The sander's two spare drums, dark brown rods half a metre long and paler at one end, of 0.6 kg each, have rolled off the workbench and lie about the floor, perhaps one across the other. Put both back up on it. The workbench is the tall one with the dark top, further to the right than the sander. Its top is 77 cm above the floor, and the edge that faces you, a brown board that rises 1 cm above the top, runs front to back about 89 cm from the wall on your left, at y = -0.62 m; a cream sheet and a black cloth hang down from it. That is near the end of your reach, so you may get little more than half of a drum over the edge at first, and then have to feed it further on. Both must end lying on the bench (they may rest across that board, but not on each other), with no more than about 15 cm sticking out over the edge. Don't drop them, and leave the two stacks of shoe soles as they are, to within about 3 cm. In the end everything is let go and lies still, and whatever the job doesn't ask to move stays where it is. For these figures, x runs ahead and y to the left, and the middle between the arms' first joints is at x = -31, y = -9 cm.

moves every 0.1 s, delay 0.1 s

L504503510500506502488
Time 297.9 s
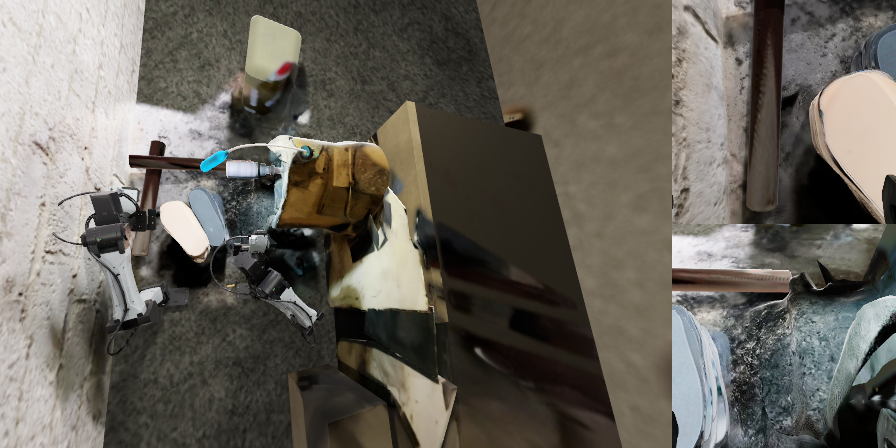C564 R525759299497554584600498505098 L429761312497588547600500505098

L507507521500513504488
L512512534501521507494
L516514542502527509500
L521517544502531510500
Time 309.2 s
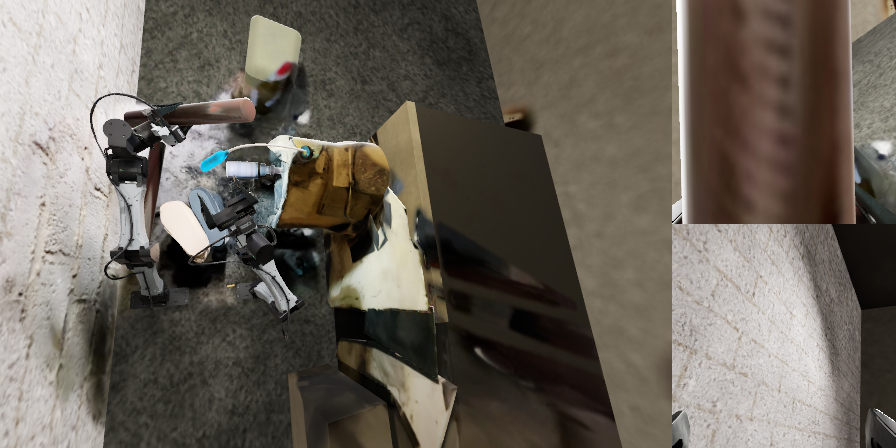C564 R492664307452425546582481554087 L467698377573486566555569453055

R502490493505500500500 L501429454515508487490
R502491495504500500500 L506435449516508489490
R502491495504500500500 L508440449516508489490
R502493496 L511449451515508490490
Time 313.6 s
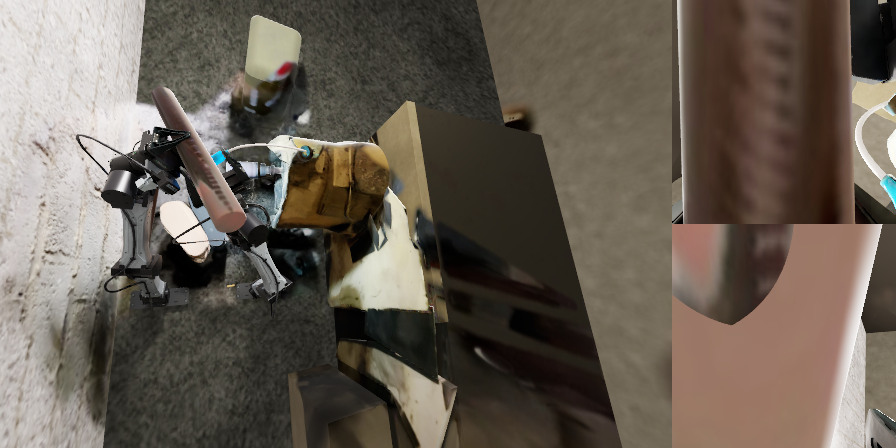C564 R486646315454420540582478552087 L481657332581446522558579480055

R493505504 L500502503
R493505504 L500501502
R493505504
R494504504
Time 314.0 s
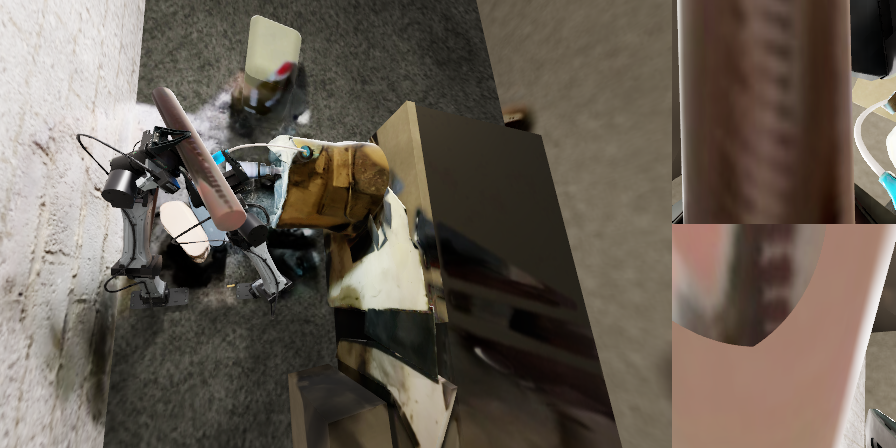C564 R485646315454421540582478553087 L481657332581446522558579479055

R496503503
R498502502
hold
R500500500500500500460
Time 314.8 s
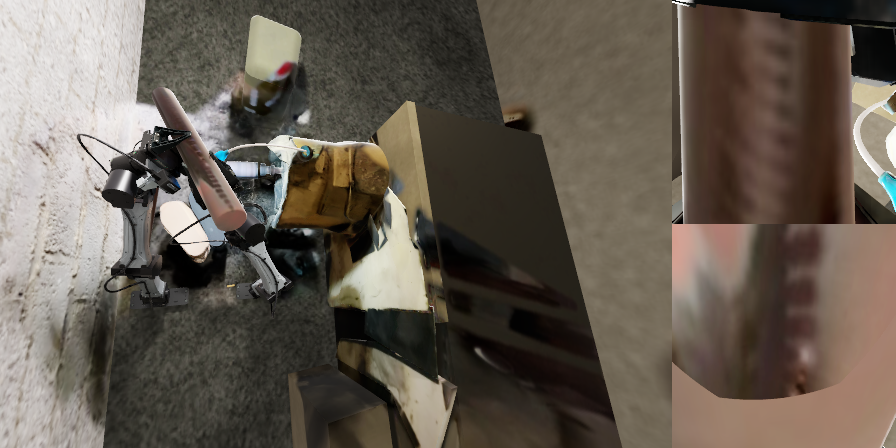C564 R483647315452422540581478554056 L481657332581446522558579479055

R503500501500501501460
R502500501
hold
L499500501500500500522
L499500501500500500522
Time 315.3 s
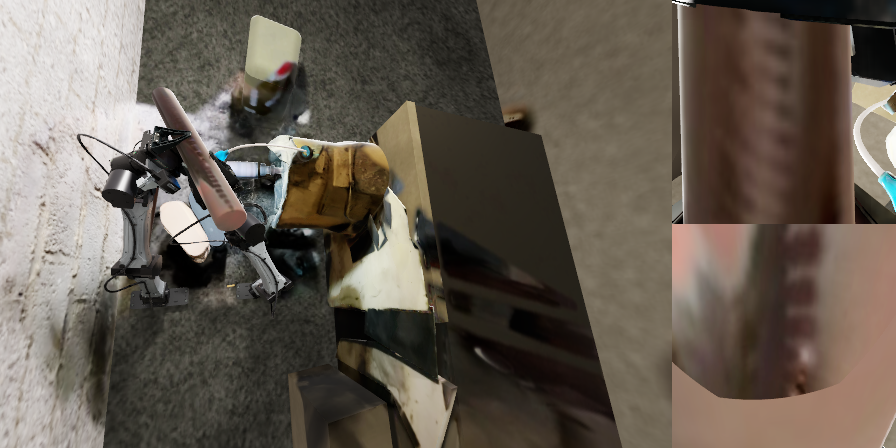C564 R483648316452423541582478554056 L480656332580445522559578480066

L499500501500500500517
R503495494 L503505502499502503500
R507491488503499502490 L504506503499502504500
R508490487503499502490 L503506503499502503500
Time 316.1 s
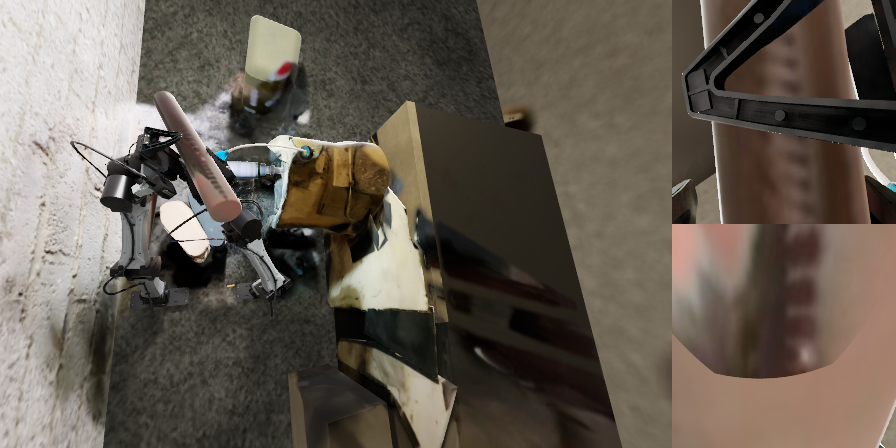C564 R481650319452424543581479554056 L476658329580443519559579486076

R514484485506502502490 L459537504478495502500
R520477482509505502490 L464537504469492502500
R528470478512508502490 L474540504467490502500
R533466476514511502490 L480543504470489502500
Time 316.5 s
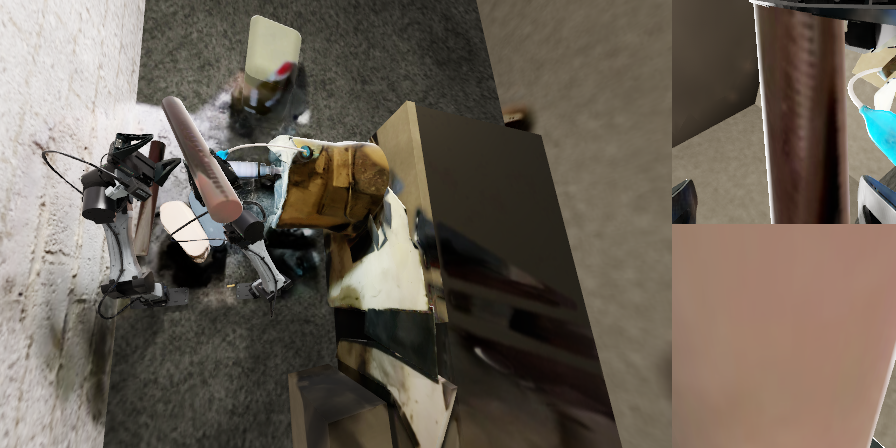C564 R486645316455421541584478550055 L461669329575450542564571470076

R538466475515514501490 L485549513473489502510
R540469477515516500490 L486554524475488503510
R545473477514520498490 L486559533476488503505
R549477477513522497490 L485560536477487504500
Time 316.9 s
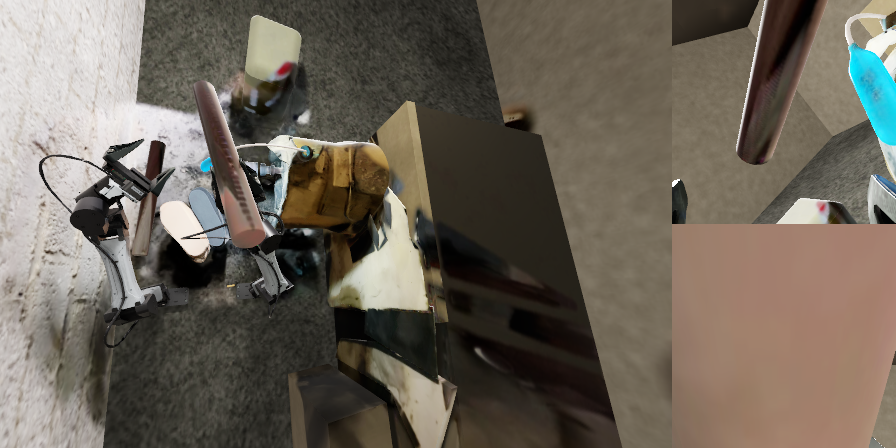C564 R502633307465412534592476531055 L457684334568467566570554454085

R552481474512524497490 L485561533477486504500
R554483471511524497490 L485560528477485504500
R552485470510524497490 L486560523477485505500
R549487472509524497490 L485560521477485506500
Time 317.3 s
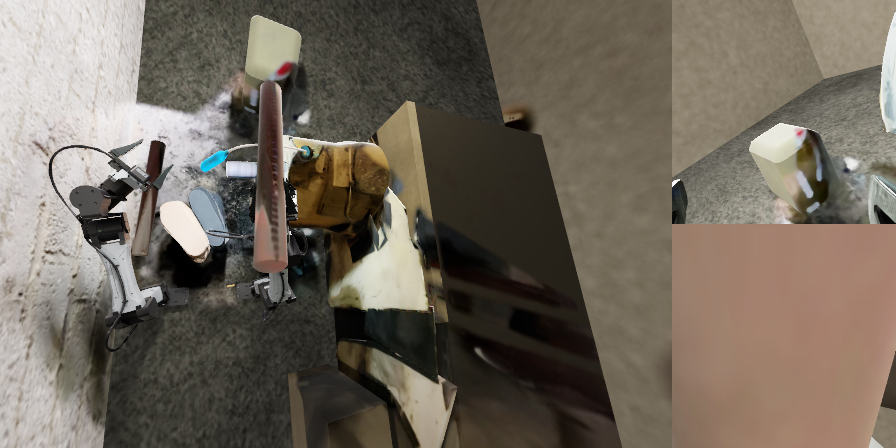C564 R523626297475408530596474498055 L451704343556492583579535450085

R544491477507523498490 L487560520476486506500
R541494483505522499490 L488559519476487507500
R539496491503521500490 L487557519476488507500
R541497496502520502490 L486557520475488507500
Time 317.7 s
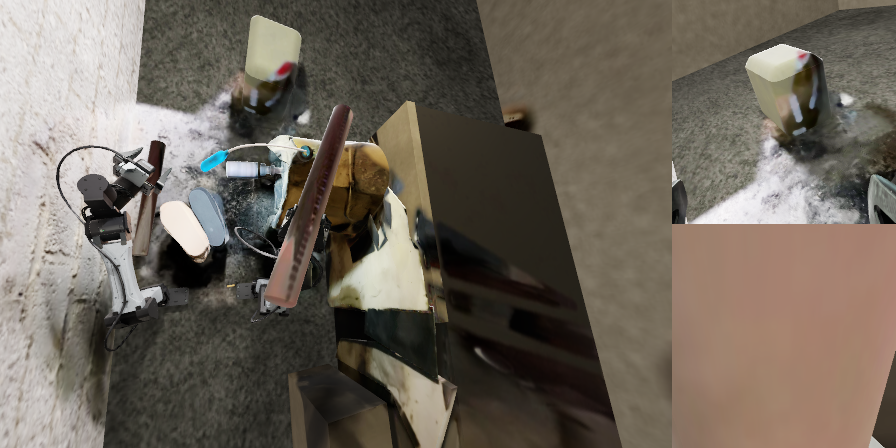C564 R539621282484404523590476463055 L446724347542522588586520454085

R543498499502520503490 L486558519474488506500
R546499501501519505490 L487558517473489506500
R551499501502519506490 L487558515473489506500
R558500502502519508490 L486558513473489506500
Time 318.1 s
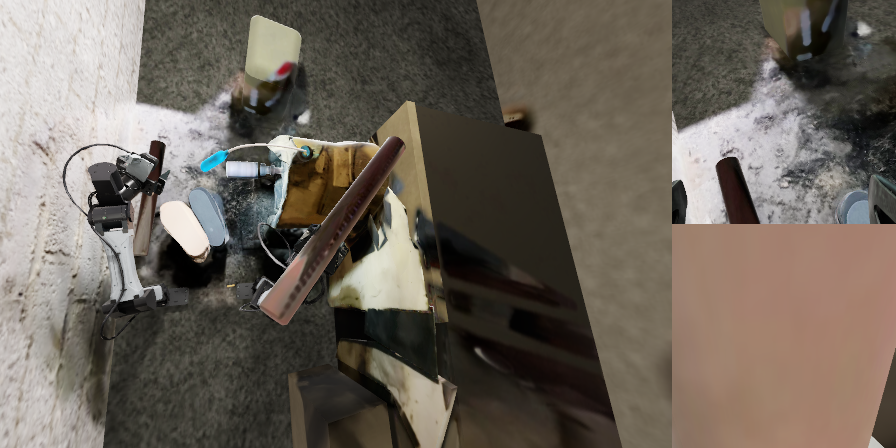C564 R547618270488402517574479436055 L441744350528552580592509462085

R568501501503519510490 L486559511472489506500
R576502499504519512490 L485560510472488505500
R582503492505519513490 L487561509472488505500
R586504484506519513490 L489563508471487504500
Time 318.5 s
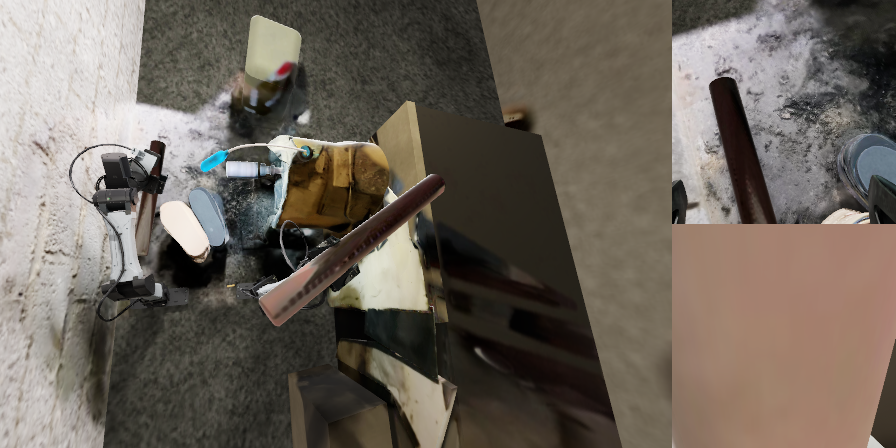C564 R558617263494401513549486414055 L435766351514580558597502474085

R588507473507520512490 L490565506470487504500
R588509465508520511490 L489566505470487504500
R589512457508520512490 L482568502470486504500
R590515451508519512490 L476569500471486504500
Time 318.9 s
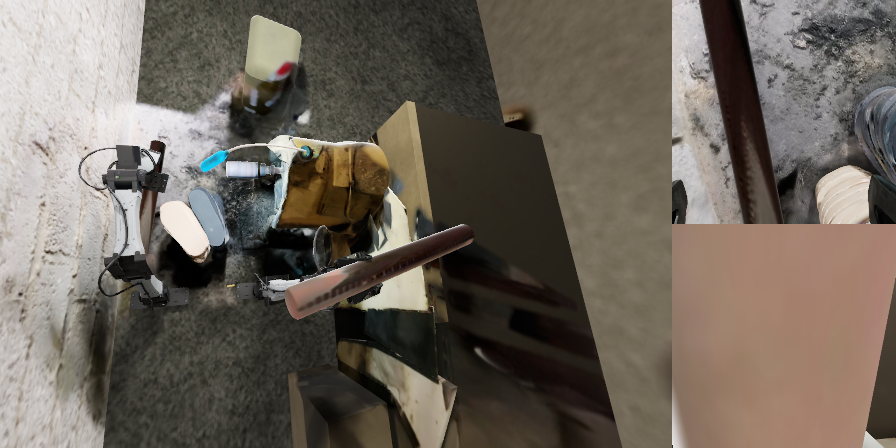C564 R572618254499400508526492404055 L431784351505595532599500486085

R592518452507516512490 L473569498474488503500
R596520455506513513490 L472568496477489502500
R600523465505508514490 L477558493483492500500
R602526472504504515490 L485550493487495499500
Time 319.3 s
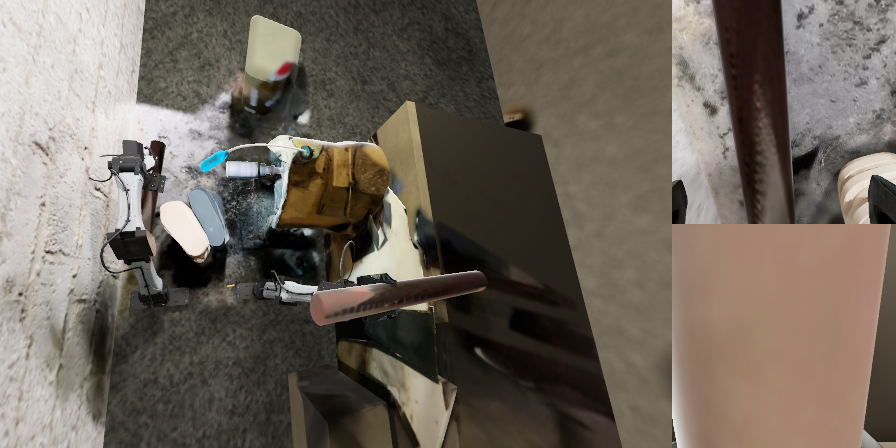C564 R585620243500400502509498400055 L423804350499600507600501498085

R598527481503502516490 L496534493492498498500
R594527485502502517490 L501526493493499498500
R585525489501502516490 L503520493494499497500
R579524491501501515490 L503518494494499497500
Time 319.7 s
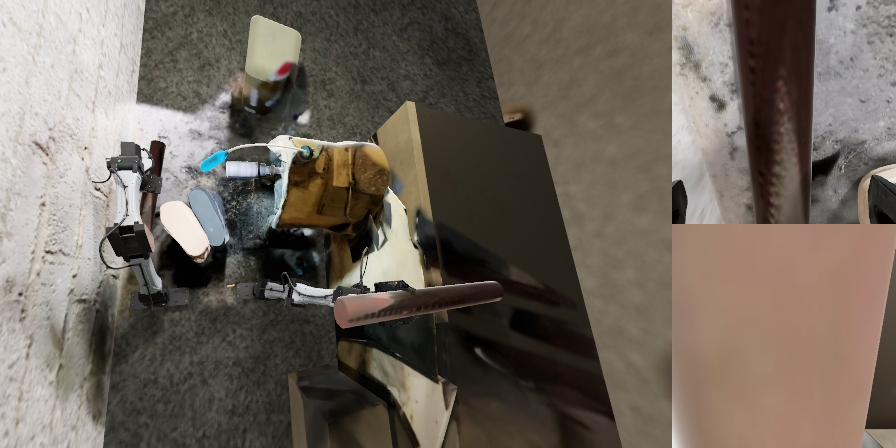C564 R597624241503400500507500400055 L421808350498600505600502499085

R571522492501501514490 L503518494494500497500
R566520493501500514490 L504518494494500497500
R563519493501500514490 L503516495495500497500
R561519493501500513490 L503510496497500497500
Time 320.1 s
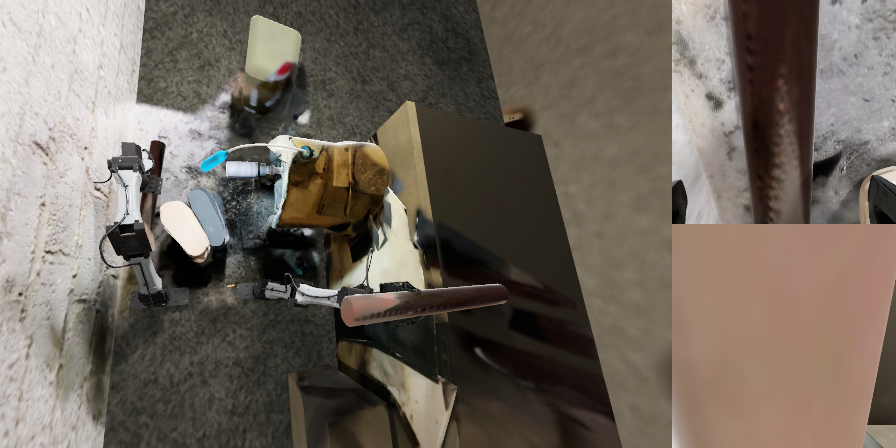C564 R600624240504400500506500400055 L422812349498600501600502500085

R561519493501500513490 L502504498
R561519493501500513490
R557518493501499513490
R546514494501499511490
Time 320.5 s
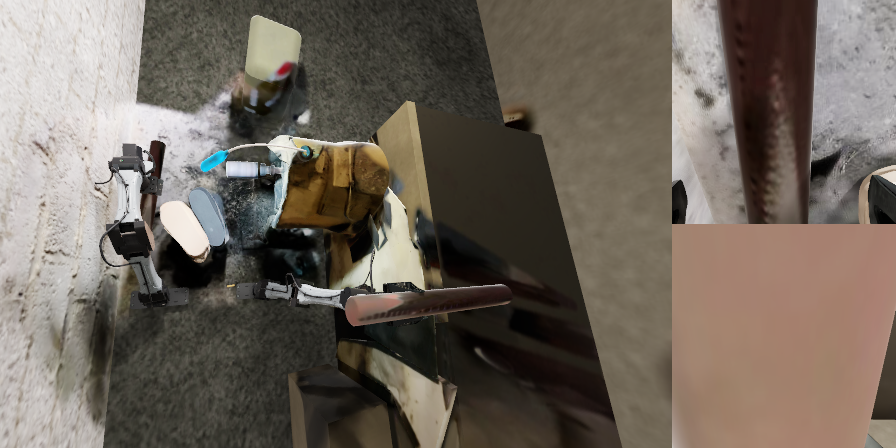C564 R608627239509400499505501400054 L422813348500600500600500500085

R528509497500499507490
R519506499499499505490
R519506499499499505490
R518506499499499504490
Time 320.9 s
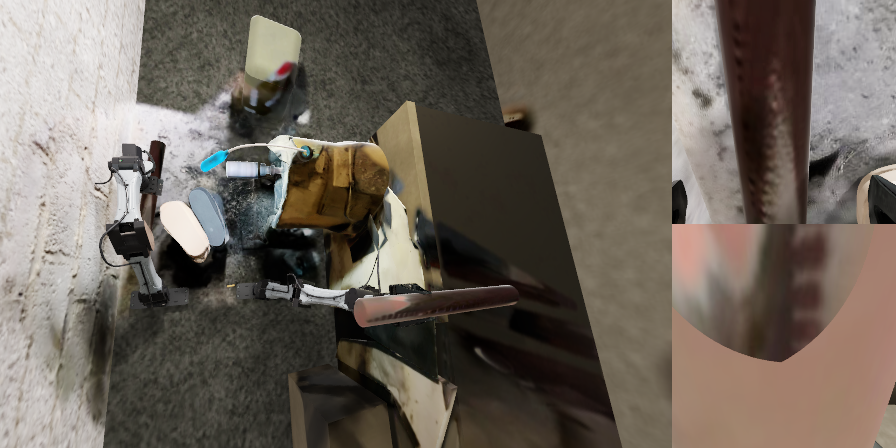C564 R610628239512401499505502400054 L422813348501600500600499500085

R518506499499499504490
R517506499499499504490
R517506499500499504490
R514505499500499503490
R513504499500500503490
R513504499
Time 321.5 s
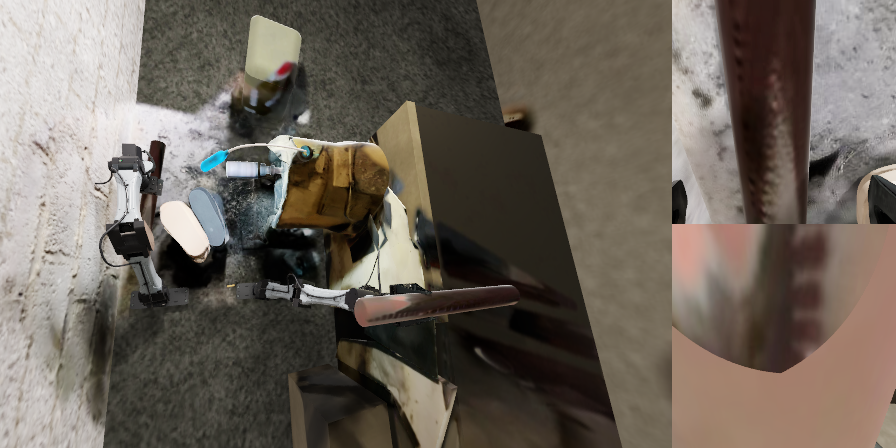C564 R611628239512401500506501400054 L422813348501600500600499500085

R511504499
R510504499
R511504499
R510504499
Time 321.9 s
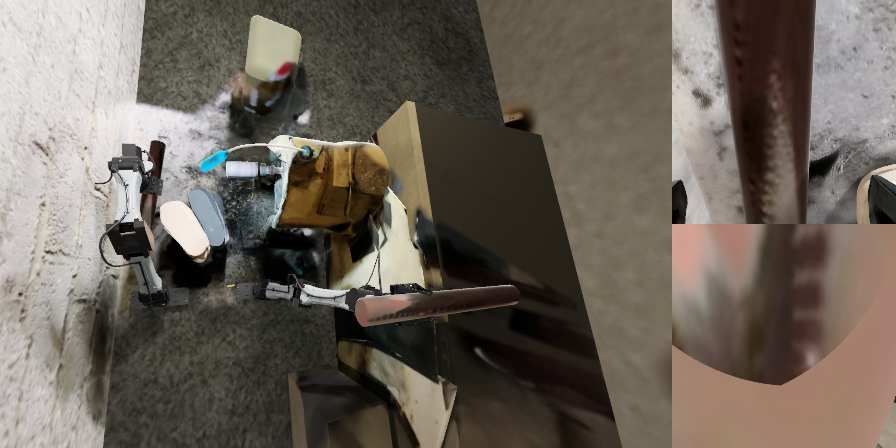C564 R612628239513401500506501400054 L422813348501600500600499500085

R509503499
R509503499
R508503499
R508503499
R508503499
R508503499
R508503499
R508503499
R508503499
R508503499
R508503499
R508503499500499502514
R508503499500499502515
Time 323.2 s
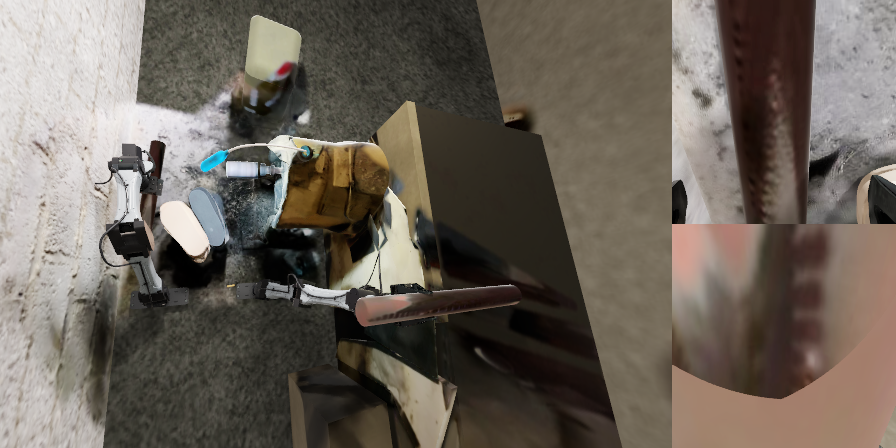C564 R616629239517401500506501400061 L422813348501600500600499500085

R508503499500500502512
R484495500501500495500
R470488502501501493500
R470488502500501493500
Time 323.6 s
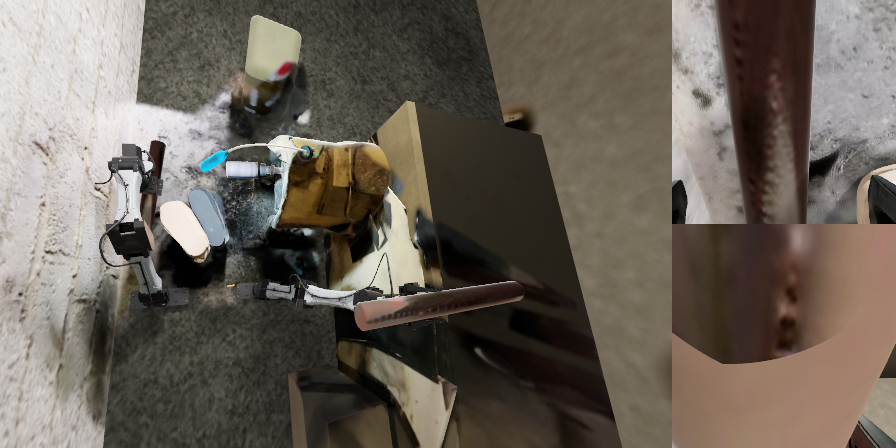C564 R623632239522402501507501400067 L422813348501600500600499500085

R468494502500501492500
R466499502500501491500
R458498500501501494500
R450493498501501496500
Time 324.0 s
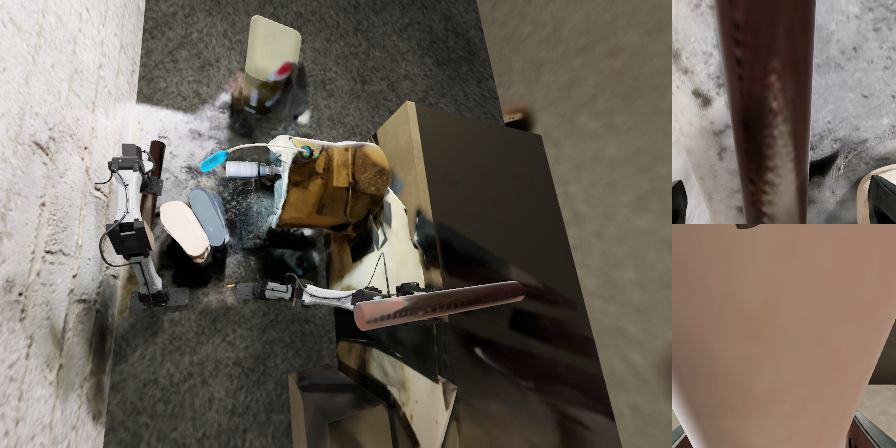C564 R620634239519402501507501400067 L422813348501600500600499500085

R434489498500501496500
R421488496500500495500
R420489499500499495500
R424492503499498495500
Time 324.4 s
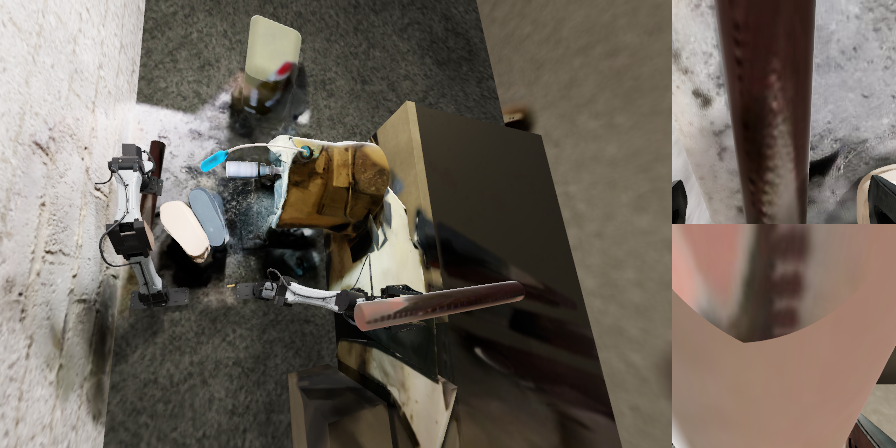C564 R602632237520402499504502400067 L422813348501600500600499500085

R440495504499498497500
R454499504499497498500
R475500503500497500500
R489501502
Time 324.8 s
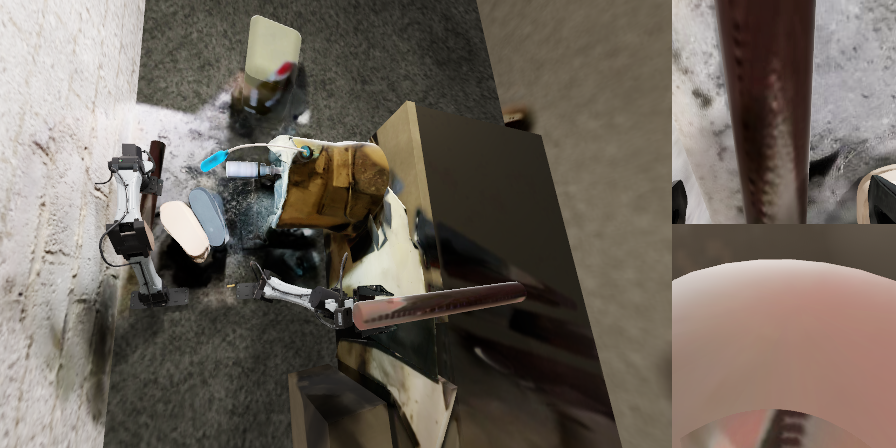C564 R584631237516401499505502400067 L422813348501600500600499500085

R497501501
hold
R496500501499499499460
R496500501499499499460
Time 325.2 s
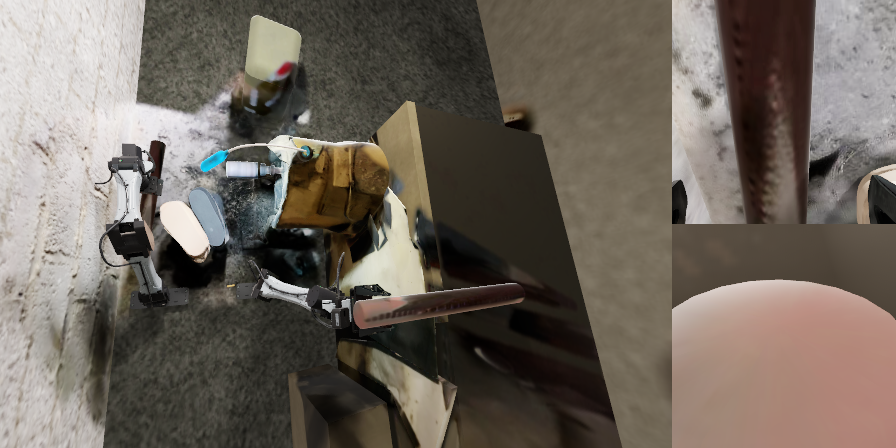C564 R585631237517401499506502400057 L422813348501600500600499500085

R496500502499499499460
R496500502499500499460
R496500502499500499460
R497499502
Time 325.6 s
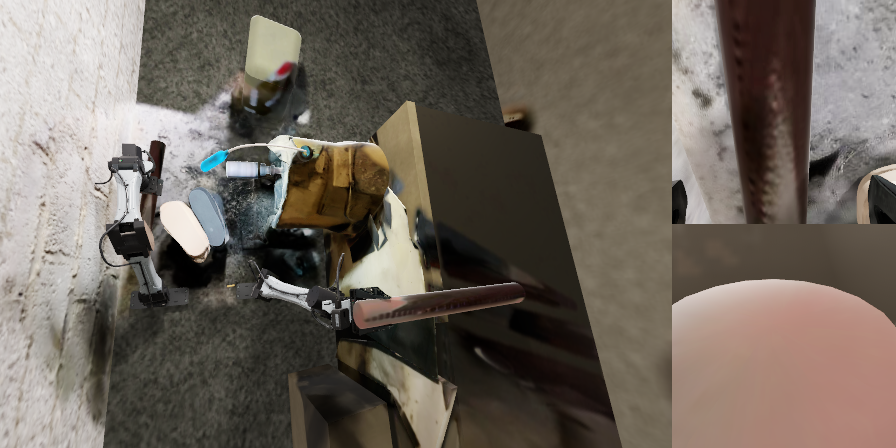C564 R585631237517401499507503400057 L422813348501600500600499500085

R498499502
R498499502
R498499502
R498499502
R498499502
R498499502
R498500502
R498500502
R498500502
R499500501
hold
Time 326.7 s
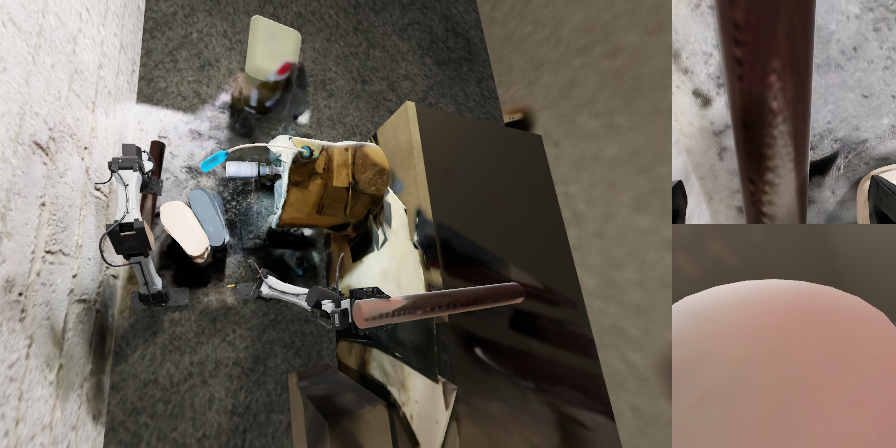C564 R585631237517401499506502400057 L422813348501600500600499500085

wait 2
R507497499500500501490
R514494499
R524490499500500502490
R533489497
R543492496501501503490
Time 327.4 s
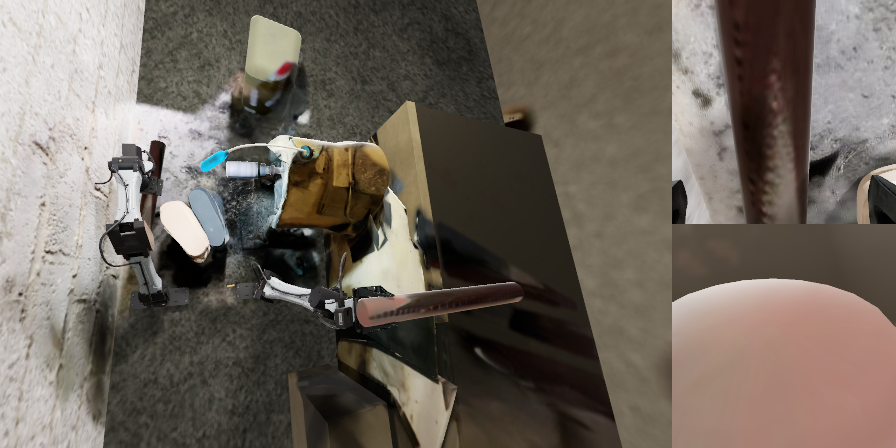C564 R589628238518402502508500400057 L422813348501600500600499500085

R548494496502502503490
R534496495502502502490
R532498496502503502490
R533498498502503502490
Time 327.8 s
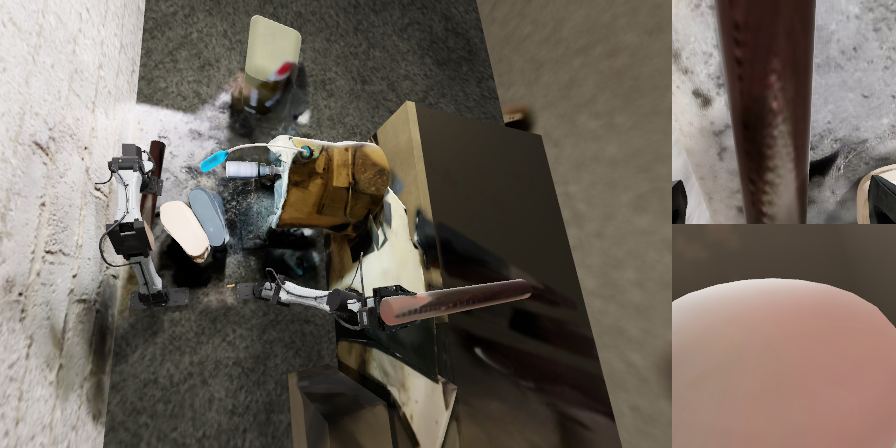C564 R601627238521402503508499400057 L422813348501600500600499500085

R536500499502503502490
R536504498503503502490
R530505498503503502490
R525505497503502502490
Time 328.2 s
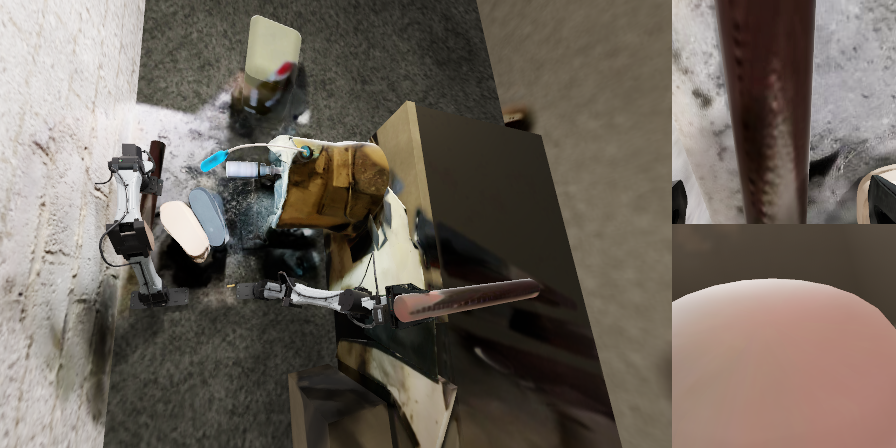C564 R611627240522403504508498400057 L422813348501600500600499500085

R518503496503502501490
R513502495503502501490
R509502495503502501490
R506502496503502501490
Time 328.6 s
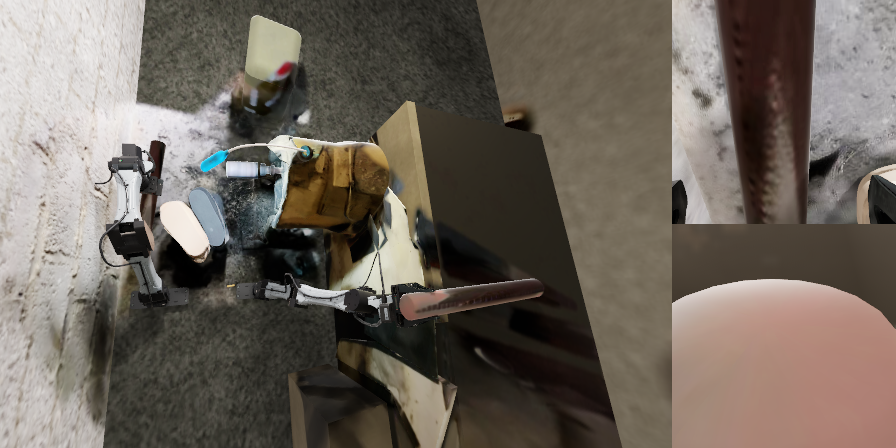C564 R614628240522403504508498400057 L422813348501600500600499500085

R506502496503502501490
R506502496503502501490
R506501495503502501516
R505501495503502501516
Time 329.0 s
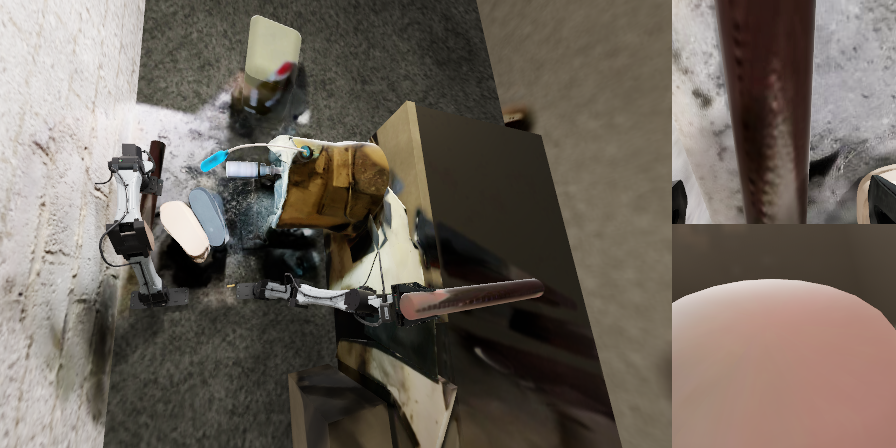C564 R614627240523403502507499400064 L422813348501600500600499500085

R504501496502501501514
R504502498
R504502499
R505502499
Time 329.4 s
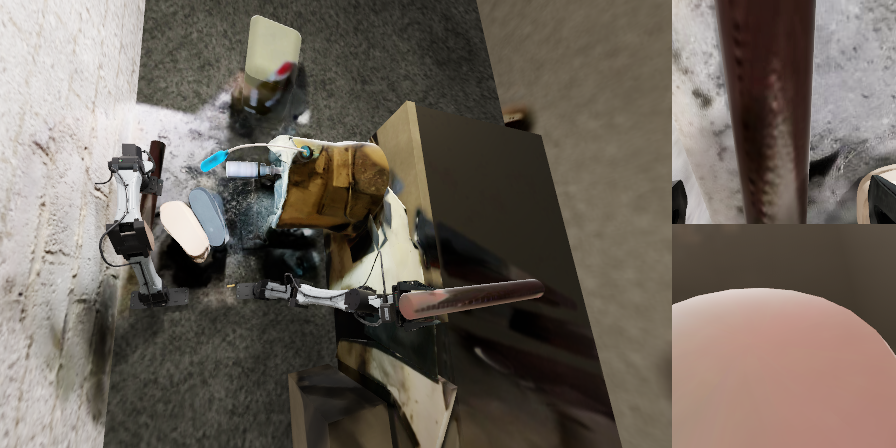C564 R614628239523403501505501400071 L422813348501600500600499500085

R502504500
R500507500
R493511500
R479511502
